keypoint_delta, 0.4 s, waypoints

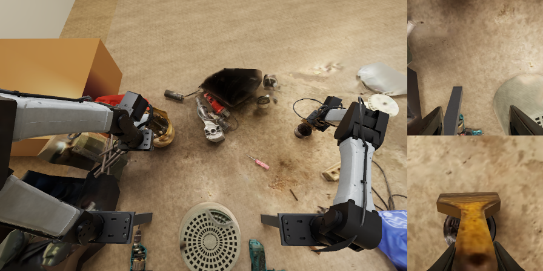R 597 881 425, 37 88 31, 68 -2 -74, 29. L -224 610 202, 0 100 3, 100 0 -1, 55. Camera 1045, -1 93 37, 100 1 0

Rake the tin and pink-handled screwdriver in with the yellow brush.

R446498458502513459462514500 L500500500504500500495500500
